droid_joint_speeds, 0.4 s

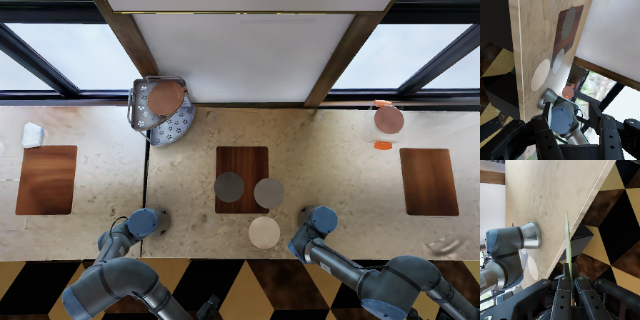R joints -219 -122 -76 -124 101 -80, -353 -700 165, 63 48 -61, -52 -33 -79, 3. L joints 122 -113 -100 -114 150 96, -320 83 190, 82 -50 -28, 42 19 89, 51. Camera -3 -3 1485, 21 -2 -98, -1 -100 2

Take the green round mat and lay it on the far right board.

[0.41, -0.25, 0.37, -0.14, 0.51, 0.25, 1.00, 0.00, 0.00, 0.00, 0.00, 0.00, 0.00, 0.43]
